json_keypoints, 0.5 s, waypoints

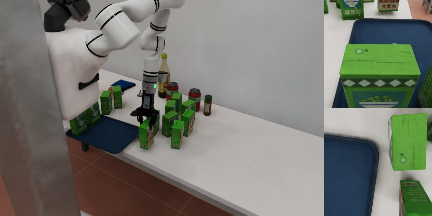R 202 -192 111, -24 -3 -97, 11 -99 0, 32. L 196 149 15, 0 -72 -69, -100 1 0, 0. Camera -659 -744 788, 75 42 -51, 49 -87 0
{"right": {"points": [230.8, -188.7, 227.7, 199.0, -166.6, 111.2, 204.9, -218.2, 111.3]}, "left": {"points": [195.8, 235.3, 98.6, 185.6, 149.0, 15.3, 205.6, 148.9, 15.4]}}

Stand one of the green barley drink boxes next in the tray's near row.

{"right": {"points": [190.0, -0.5, 242.9, 161.3, 13.6, 126.8, 161.4, -6.3, 126.1]}, "left": {"points": [195.9, 235.3, 98.9, 185.5, 149.1, 15.6, 205.5, 148.9, 15.6]}}
